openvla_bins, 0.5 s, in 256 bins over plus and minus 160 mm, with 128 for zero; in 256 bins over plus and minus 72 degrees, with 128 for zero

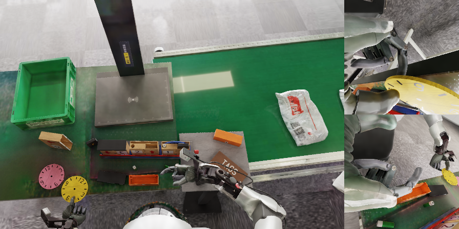R -5 280 1075, -71 49 -51, -68 -31 66, 72, tips 22 101 125, 22 184 122, 2 108 56, -15 114 66, -36 110 60. L -483 420 1223, 12 -89 43, 21 -40 -89, 4, tips 21 -118 118, 23 -132 117, 2 -109 60, -15 -115 69, -37 -114 64. Camera 1300, -1 -43 -90

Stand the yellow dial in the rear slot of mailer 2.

128 128 128 128 128 128 208 128 128 128 128 128 128 128 128 128 128 128 128 128 128 128 131 116 110 128 128 128 0 128 128 128 128 128 128 128 128 128 128 128 128 128 128 128
